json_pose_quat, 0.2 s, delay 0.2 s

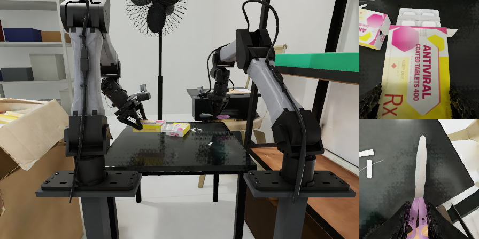R 492 -129 60, 7 12 -99, 81 -59 -1, 23. L 305 171 69, -6 -64 -77, -100 7 1, 71. Camera -423 26 280, 97 1 -26, 1 -100 -1
{"right": {"position": [0.492, -0.129, 0.060], "rotation": [0.037, -0.890, -0.451, -0.056], "gripper": 0.023}, "left": {"position": [0.305, 0.171, 0.069], "rotation": [0.253, 0.642, -0.688, 0.226], "gripper": 0.071}}

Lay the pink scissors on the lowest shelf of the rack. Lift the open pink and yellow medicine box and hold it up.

{"right": {"position": [0.491, -0.130, 0.063], "rotation": [0.030, -0.893, -0.445, -0.059], "gripper": 0.018}, "left": {"gripper": 0.066}}
